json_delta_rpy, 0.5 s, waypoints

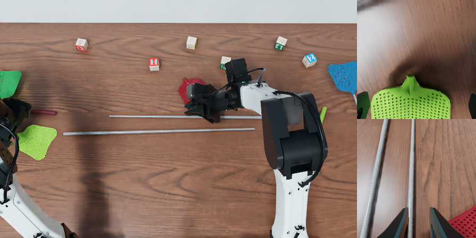R 413 -30 40, 3 85 -53, 100 0 5, 21. L 350 483 37, 5 10 -99, 95 -32 2, 90. Camera 3 -16 893, 41 2 -91, 1 -100 -2

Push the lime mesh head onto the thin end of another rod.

{"right": {"position": {"x": -10.0, "y": 1.9, "z": -28.0}, "rotation": {"roll": -1.3, "pitch": 2.4, "yaw": 0.3}, "grip": 0.22}, "left": {"position": {"x": -9.6, "y": -4.7, "z": -9.3}, "rotation": {"roll": -1.0, "pitch": 1.7, "yaw": -1.3}, "grip": 1.00}}
